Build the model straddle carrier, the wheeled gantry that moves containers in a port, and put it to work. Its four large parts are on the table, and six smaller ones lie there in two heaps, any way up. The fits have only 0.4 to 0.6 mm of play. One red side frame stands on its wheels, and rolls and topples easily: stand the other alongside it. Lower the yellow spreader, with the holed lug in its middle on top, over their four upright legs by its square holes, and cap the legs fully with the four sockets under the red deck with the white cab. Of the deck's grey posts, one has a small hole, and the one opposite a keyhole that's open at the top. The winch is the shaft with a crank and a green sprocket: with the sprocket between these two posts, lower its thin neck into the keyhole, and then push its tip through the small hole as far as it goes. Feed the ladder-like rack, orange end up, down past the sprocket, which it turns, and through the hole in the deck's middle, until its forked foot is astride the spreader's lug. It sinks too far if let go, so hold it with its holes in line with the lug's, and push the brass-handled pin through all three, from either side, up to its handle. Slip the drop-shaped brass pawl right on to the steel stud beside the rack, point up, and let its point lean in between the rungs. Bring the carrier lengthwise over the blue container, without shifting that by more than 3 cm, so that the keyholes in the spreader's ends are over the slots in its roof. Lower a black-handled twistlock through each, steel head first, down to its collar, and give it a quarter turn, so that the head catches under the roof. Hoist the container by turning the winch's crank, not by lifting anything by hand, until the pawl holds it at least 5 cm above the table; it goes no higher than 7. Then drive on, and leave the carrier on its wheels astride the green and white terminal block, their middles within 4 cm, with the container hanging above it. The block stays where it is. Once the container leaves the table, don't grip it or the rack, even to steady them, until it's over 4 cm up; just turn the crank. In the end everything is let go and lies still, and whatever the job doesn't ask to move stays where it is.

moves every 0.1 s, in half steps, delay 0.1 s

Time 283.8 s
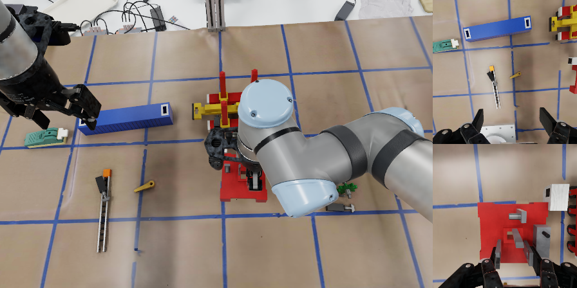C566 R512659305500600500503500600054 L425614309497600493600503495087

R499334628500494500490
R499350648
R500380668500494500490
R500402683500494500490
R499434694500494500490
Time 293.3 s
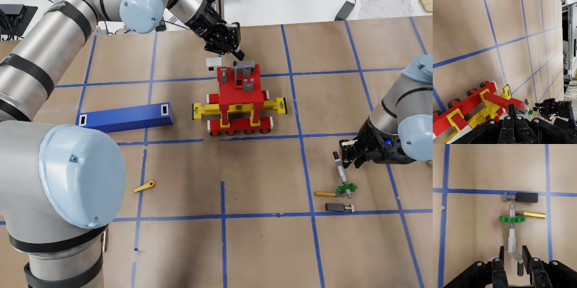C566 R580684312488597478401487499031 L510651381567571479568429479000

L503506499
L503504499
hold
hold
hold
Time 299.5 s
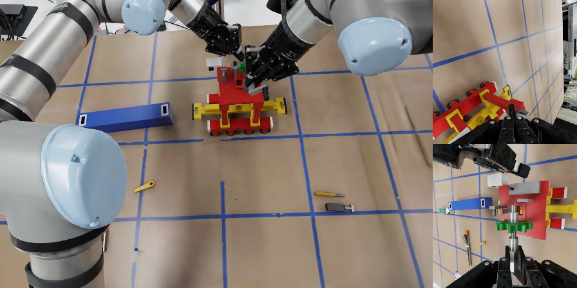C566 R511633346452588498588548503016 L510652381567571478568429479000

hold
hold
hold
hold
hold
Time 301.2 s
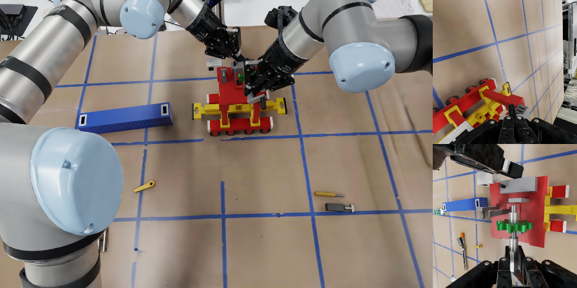C566 R511643346452588498588548503016 L510652378567571478568429479000

R501518503
R501512503
R501506503
hold
hold
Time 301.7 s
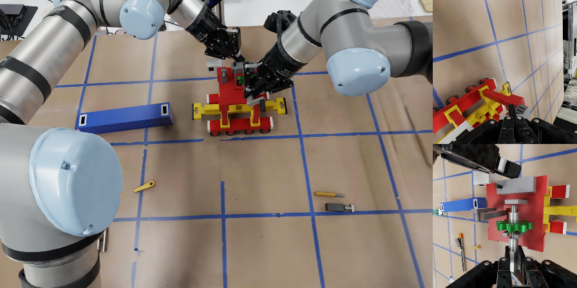C566 R511646347452588498588548503016 L510652378567571478568429479000

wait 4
R501498503501500498490
hold
R501500503
R499500502
R499500502
R498500504
hold
hold
R500500504
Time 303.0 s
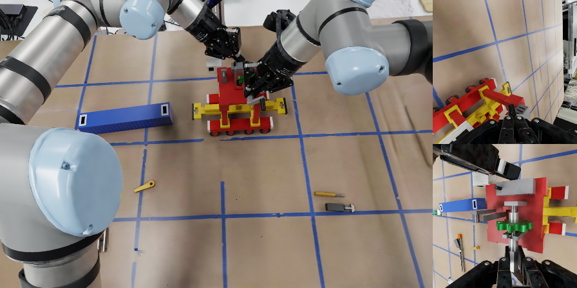C566 R511646347453588499588547503016 L510652378567571478568429479000

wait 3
R499500502
R499500502
R501500503
R500500504
R500500504
R500500504
R499500506
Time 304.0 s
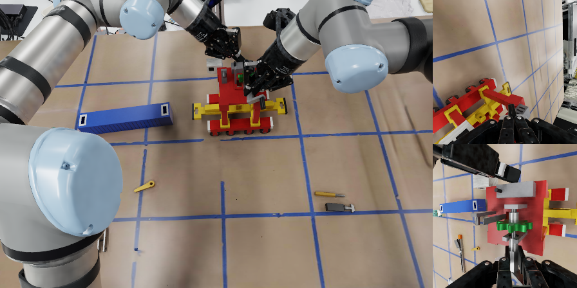C566 R511646348453588499588547503016 L510652378567571478568429479000

R501500507
R501500507
R501500507
R499500506
R500500504
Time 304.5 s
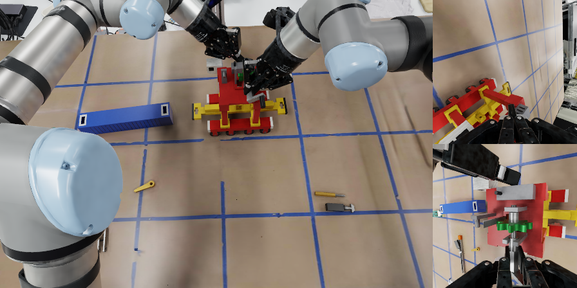C566 R511646349453588499588547503016 L510652378567571478568429479000

hold
hold
hold
hold
R499500502500500500514
R501498503500500500512
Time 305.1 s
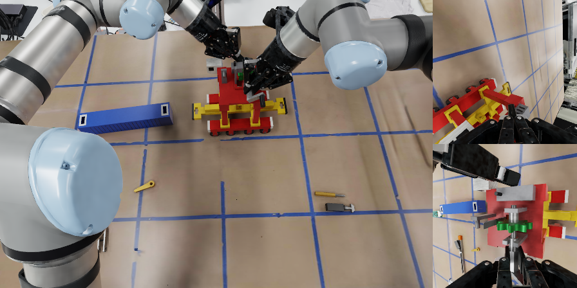C566 R511646350453588498588547503016 L509651378567571478568429479000

R501498503500500500512
R502498501500500500512
R508488502501500498512
R513476500
R523458498 L502500505
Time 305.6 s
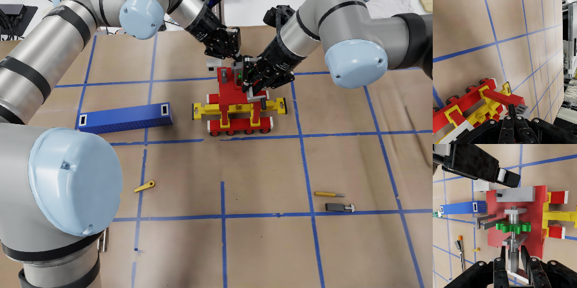C566 R511645350453588498588547503028 L509652378567571478568429479000

R532440497 L501500512
R534436498 L500500518
R532438497 L501502522
R525454499 L500502520
R516468499 L498502514
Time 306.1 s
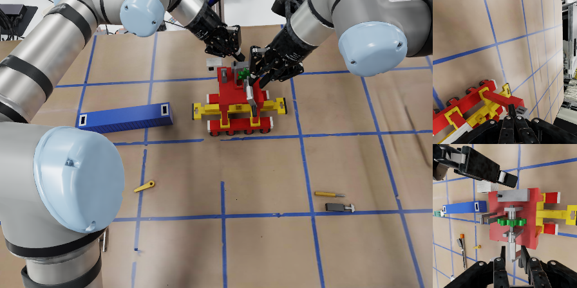C566 R516637350453588498588547503028 L510651380567571478568429479000

R510482498 L498502508
R505490498 L497504505
R503494499 L498504504
R501496498 L499504502
hold
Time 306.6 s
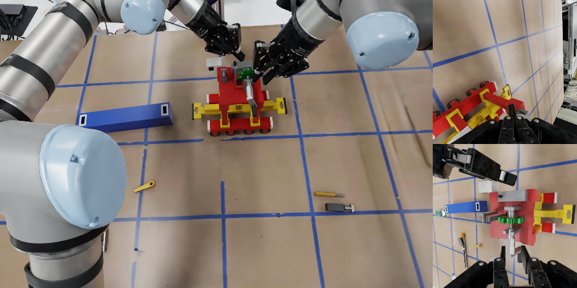C566 R517635350453588498588547503028 L510651381567571478568429479000

hold
hold
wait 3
R502492481501498498500 L495482511
R506482463503494495500 L490464522
R519480423508478479500 L460434523496494514500
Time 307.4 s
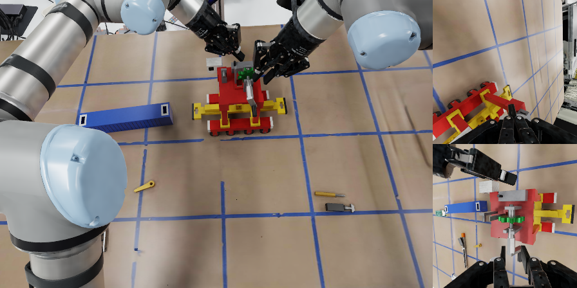C566 R517634349454589499589546504028 L509651381567571478568429479000

R529480387513464464500 L433410521494488526500
R543502357514446447500 L391412486491480538535
R553524335515432434500 L357420452490474549535
R562554330511420425500 L334438415491470551535
R567576330506414421500 L323462388493468552535
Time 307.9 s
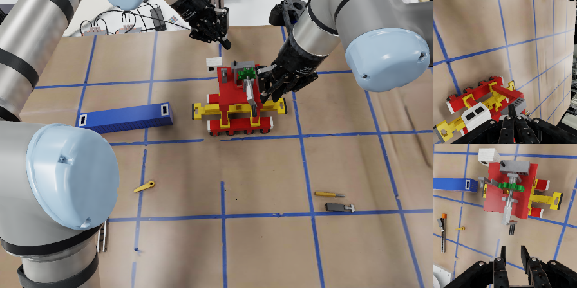C566 R522634330476597496593524528028 L495640380556580481580441488007

R571596339500410420500 L321488369494468550528
R572610346494410420500 L320504357497468549514
R575622360485410420500 L323520350498470547500
R574632371478410421500 L327530346498470546500
R576640385469412421500 L331540343500470542500
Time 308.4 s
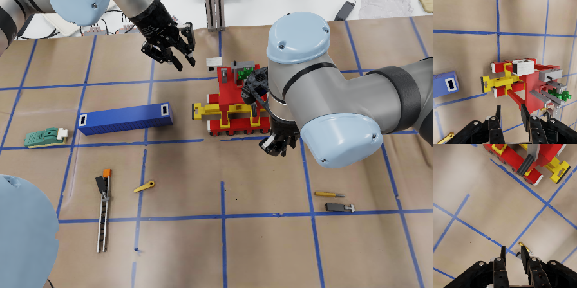C566 R533650306521598493572489568028 L468640361536592486593464503035

R576648399461414420500 L333548342501470540500
R578654419453418421500 L336556341503470541500
R578656437446422422500 L338562342504470539500
R574648471446432428500 L342570342504470539500
R571640500445440434500 L344576343506470538500
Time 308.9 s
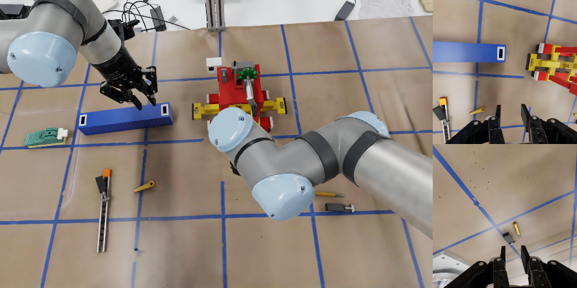C566 R544673294561578491531486594028 L444648337518598491597484518035

R558610523457458451500 L348584344506470538500
R545586537470472466500 L351590346509470537500
R529556533481484480500 L355602352509470537500
R518534524490492489500 L360612357509470537500
R508520515495496496500 L379620377510474536500
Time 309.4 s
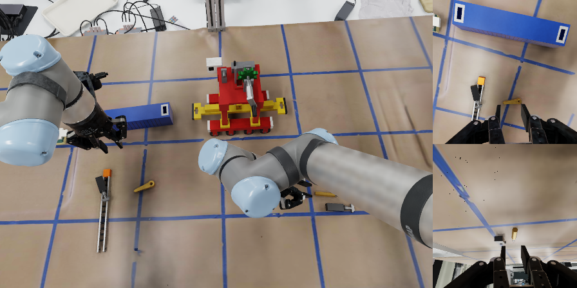C566 R552687297578562491512499599028 L421662315499600496594502533035

R505510509 L396622393510476531500
R502506505 L426608423507482523500
R501504503 L448592447506488516500
L469562468503494508500
L484540482
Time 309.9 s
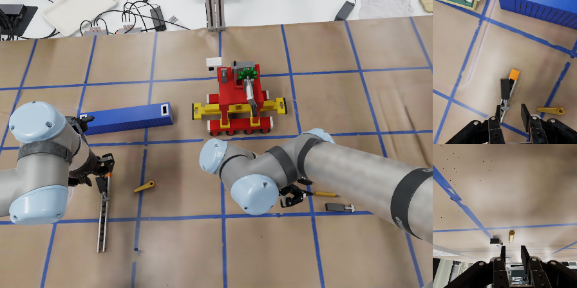C566 R552688298579561491511500599028 L408678302486599499590513542035

L491522491
L495510496
L499504497
hold
hold
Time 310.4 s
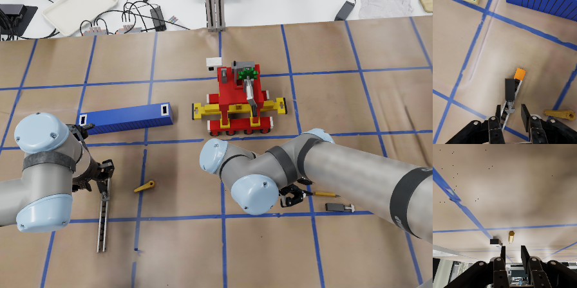C566 R552688298578561491511500599028 L407681301486599499590513543035

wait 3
L497518501
L495536502502498501500
L492550503
L489560504
L490558502
L490554502
L493550501
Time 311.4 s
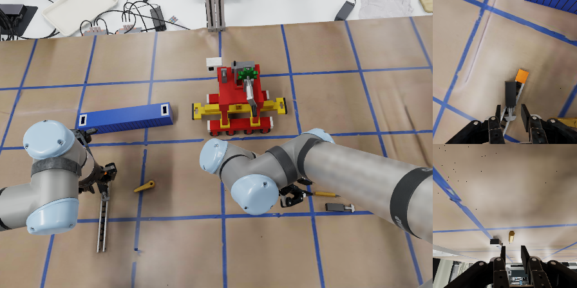C566 R552688298578561491511500599028 L406689301485599500589513543035

L493546501
L496534500
L496522500
L497512501
L498506499
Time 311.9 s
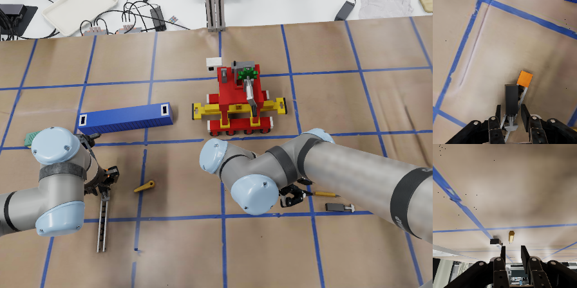C566 R552688298578561491511500599028 L405694301485599500589513543035

L498504499499500502464
L498504499499500502464
L500502500499500502464
hold
L500500500500500500472
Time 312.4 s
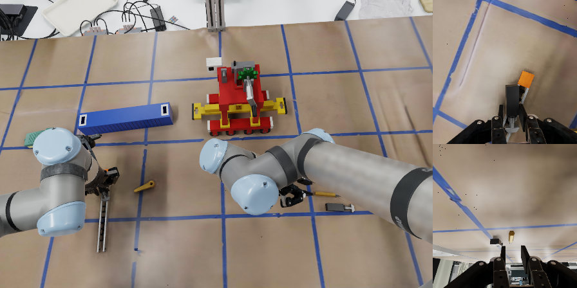C566 R552688298578561491511500599028 L405694301485599499589514543021

L499500502500500500479
L499500502500500500479
L499500502500500500479
L496486503501500498490
L494474504504500497490
L465468514513500486490
L434466527522500477490
L403482536531502468490
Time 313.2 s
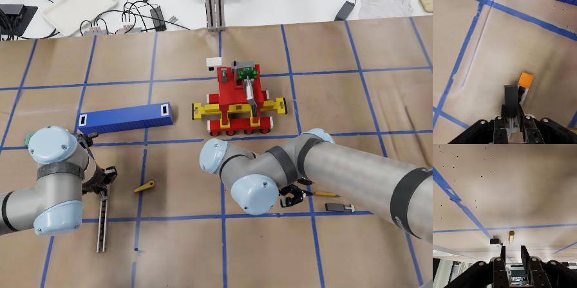C566 R552688298578561491511500599028 L403692302488599502589510544021

L382496544536502462490
L396516537531502468490
L417530530525500474490
L448538517517500484490
L472542509511500490490
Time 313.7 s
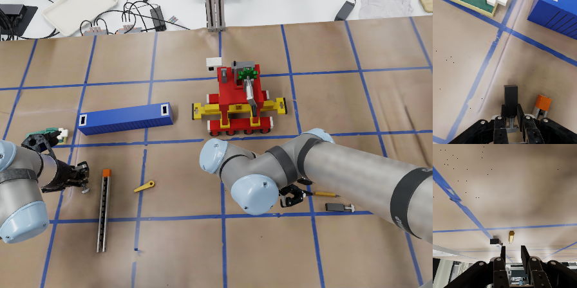C566 R552688298578561491511500599028 L388693308504599517590489543021

L485532504505500494490
L495522502
L498512499501500498514
L500506500500500500514
L501502498500500500514
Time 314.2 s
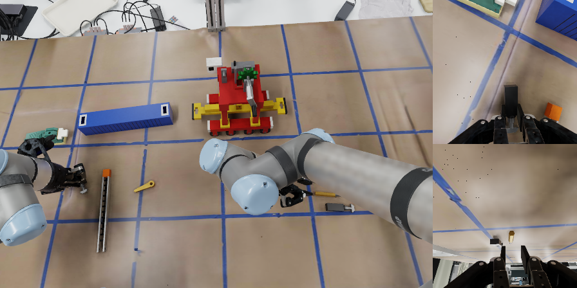C566 R552688298578561491511500599028 L386697309506598519589486543021

L501500498500500500514
L500482496500500500514
L498462490
L497436488
L494414484
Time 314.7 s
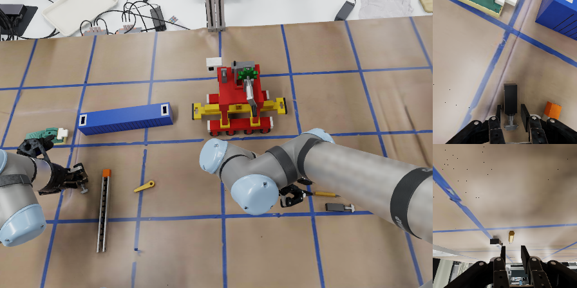C566 R552688298578561491511500599028 L386695308507598519589486543034

L493414486
L495420487
L495442491
L498462495
L499478497
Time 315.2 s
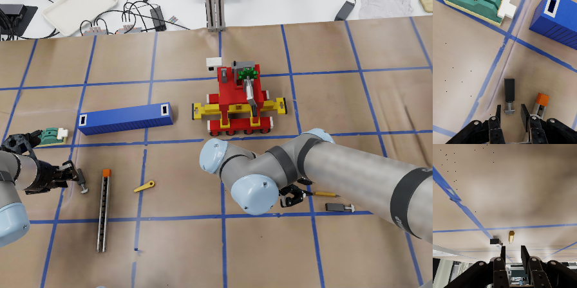C566 R552688298578561491511500599028 L386684306507598519589486543034

L498488499
L499492502
L499494502
L499496502
hold
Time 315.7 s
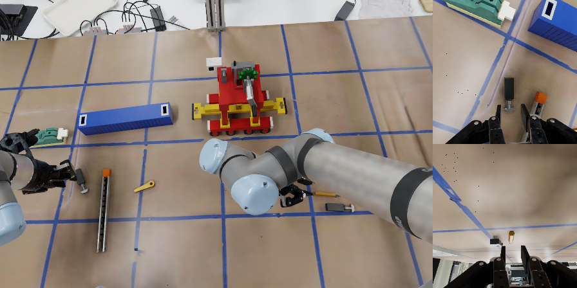C566 R552688298578561491511500599028 L386683305506598519589486543034

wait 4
R514510498
R529522498
R541530497
R548536496
R546536495
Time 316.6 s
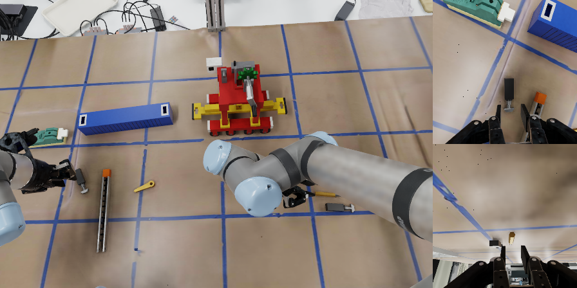C566 R556690297578561491511500599028 L386682306506598519589486543034

R544534496
R539530496
R535528497
R526520497
R519514498
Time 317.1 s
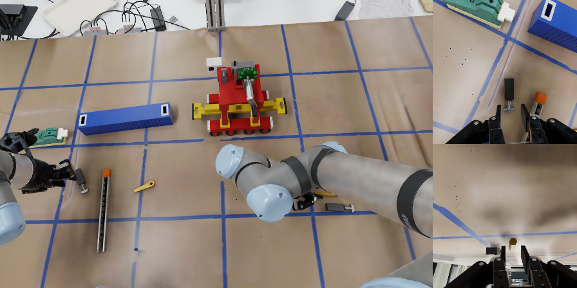C566 R562695297578561491511500599028 L386682306506598519589486543034

R510508498
R504504500
R502502501498498499473
R502502501498498499473
R502502501498500499473
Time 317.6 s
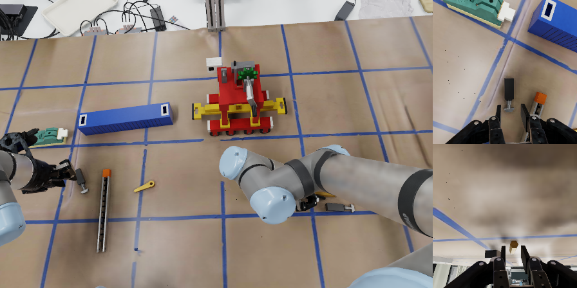C566 R563696297579561491511501599028 L386683306506598519589486543034

hold
R500500500500500500480
R500500500500500500489
R500500500500500500489
R500500500500500500489
R499486502 L500486500496492498500
R497472501502498501490 L500472500493484497500
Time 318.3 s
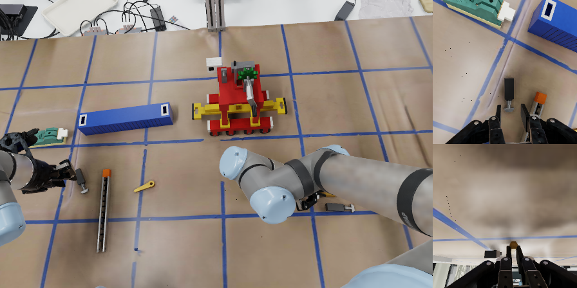C566 R563696297579561491511501599012 L386683305507598519589486543034

R487454505497484512490 L503460504485464495500
R473436511494468522490 L506452507477444493500
R449426520488446534490 L512454512468426494500
R425420529485426542490 L516458514461412493500
R402422538487410542490 L520468518458402496500
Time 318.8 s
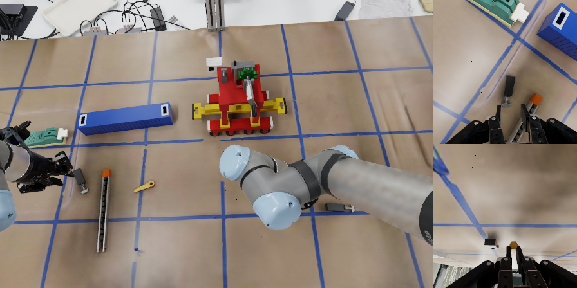C566 R559689298573568500496505600012 L387677306506599509575489566034

R386424546488398543490 L522476519456398499500
R374432551494392537490 L525484523456394504500
R367436557499386530490 L526490525455394507500
R361444561507384523490 L527498526455394512500
R359448564513382515490 L527502528455394516500
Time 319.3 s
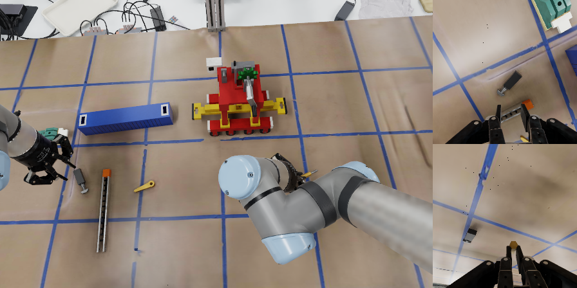C566 R542679306549582530444504583012 L390674309507599489530508595034

R358456568521384508490 L527508528455396521500
R358462570528384502490 L528510529453396524500
R363474575535386492490 L528514529452398531500
R366484578542390487490 L529516527453398533500
R382504586544400481490 L529520527453400540500
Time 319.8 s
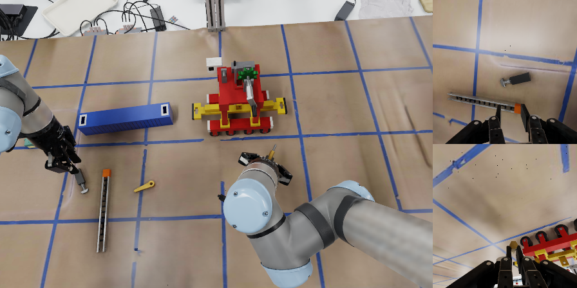C566 R521674317519577561407495536012 L394676313507595469474532591034

R397522591545410479490 L529522527454402542500
R427526598536436484490 L529524527454404547500
R453522604526458488490 L529526527454406551500
R473514595516478494490 L530528525454408556500
R487506584508488497490 L528530524453410557500
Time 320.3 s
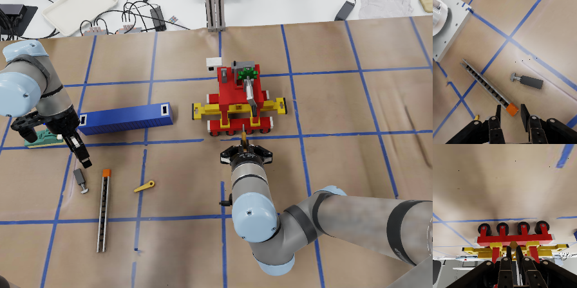C566 R508677331499563577400499499012 L398679317507586450427539556034

R494502559504494497490 L529532523453412562500
R497500539 L527534522453416566500
R499500522 L525534516456422565500
R498500510 L521534512459430564500
R498500504 L517532506466444553500
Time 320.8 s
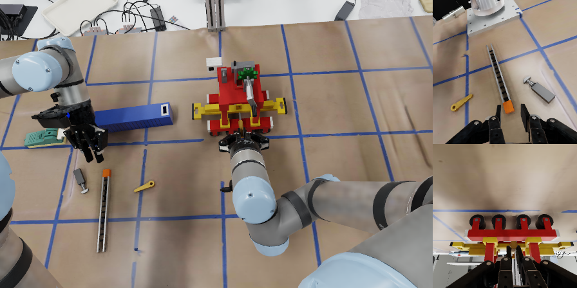C566 R508677339498562578400501497012 L402684320507574433402518510034

L513530501473458543500
L509522500483472527500
L506516501490484517500
L504510502496492509500
L502506501497496505500
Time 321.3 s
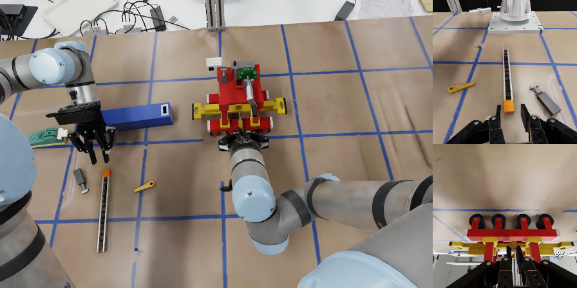C566 R507677339498562578400501497012 L404687320507567426400501491034

hold
hold
hold
hold
hold
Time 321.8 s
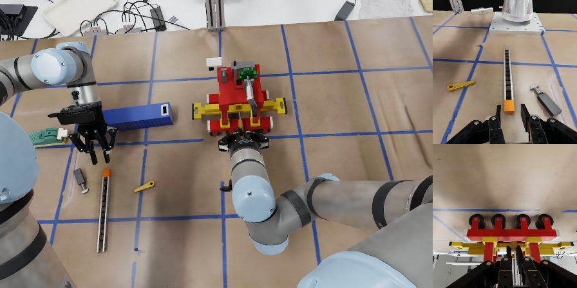C566 R507677339498562578400501496012 L404688320507567426400499490034

hold
L502510486
L504522473
L505534461
L507538452
L506536454
L504534458
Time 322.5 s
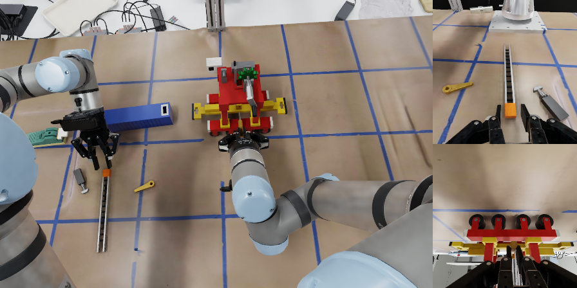C566 R507677339498562578400501496012 L405692315507567426400499491034

L503530461
L501528465
L501520474
L500512482
L500506491
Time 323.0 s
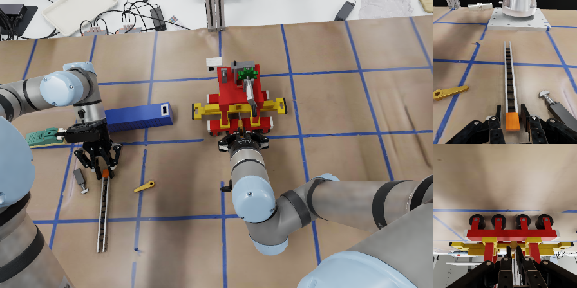C566 R507677339498562578400501496012 L405696310507567426400499491034

L500502496
L499500497501500498465
L500498500501500498465
L500498500501500498465
hold
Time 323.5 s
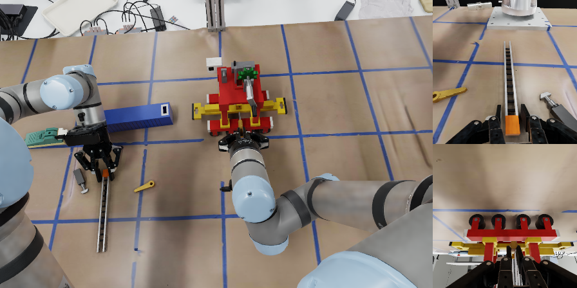C566 R507677339498562578400501496012 L405697309507567426400500491027

L501498503500500500473
L501500503500500500479
L499500502500500500479
L499500502500500500479
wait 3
L501486498
L503472499
L514440504507506490490
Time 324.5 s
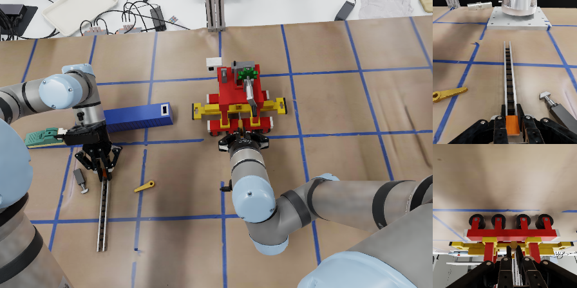C566 R507677339498562578400501496012 L405696309507567426400500491021

L524410511511510481490
L548376525521518466490
L570348535528524454490
L591332545535530446490
L608322553539534441490
